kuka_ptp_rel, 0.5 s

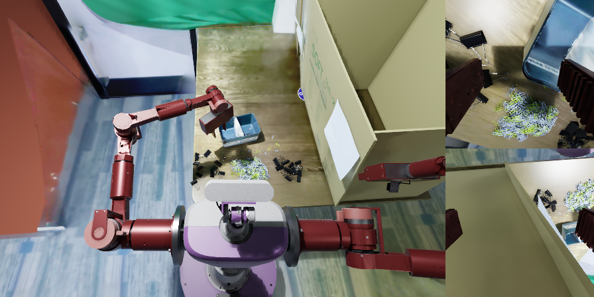R joints 109 22 -45 -115 136 114 -135, 186 -472 443, 31 5 -95, -2 100 5, 92. L joints -9 86 10 -70 -103 80 -103, 557 55 150, 1 -8 -100, 62 -78 7, 57. Camera -181 38 1262, 50 0 -87, 0 -100 0

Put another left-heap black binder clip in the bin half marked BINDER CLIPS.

L: PTP_REL {A1 4.45, A2 -10.14, A3 0.83, A4 -10.89, A5 1.07, A6 -2.46, A7 -14.41}
L: GRIP(57.0)
